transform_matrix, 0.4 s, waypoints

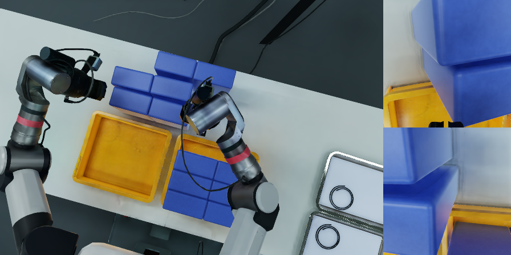R 452 -45 261, 0 18 -98, -1 -98 -18, 0. L 456 294 260, 8 -31 -95, -4 -95 31, 0. Camera 338 -70 1269, 8 3 -100, 26 -97 -1
right matrix: 1.000 -0.013 0.001 0.452 -0.013 -0.984 0.176 -0.045 -0.001 -0.176 -0.984 0.261; gripper: 0.000
left matrix: 0.996 -0.044 0.078 0.456 -0.017 -0.951 -0.309 0.294 0.088 0.306 -0.948 0.260; gripper: 0.000

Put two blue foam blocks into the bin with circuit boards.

right matrix: 1.000 -0.012 0.003 0.450 -0.013 -0.984 0.176 -0.048 0.001 -0.176 -0.984 0.211
left matrix: 0.996 -0.043 0.078 0.456 -0.017 -0.950 -0.311 0.293 0.088 0.308 -0.947 0.208
